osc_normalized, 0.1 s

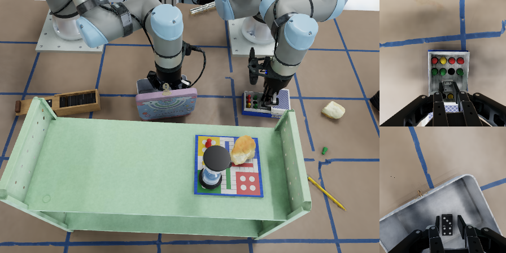R 342 12 43, 0 0 -100, 31 95 0, 36. L 356 333 39, 0 -1 -100, -100 7 0, 23. Camera 889 38 807, -49 5 -87, 1 100 5

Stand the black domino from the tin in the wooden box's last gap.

[0.001, -0.001, -0.015, 0.000, 0.000, 0.000, 0.17, 0.000, 0.000, 0.000, 0.000, 0.000, 0.000, 0.49]
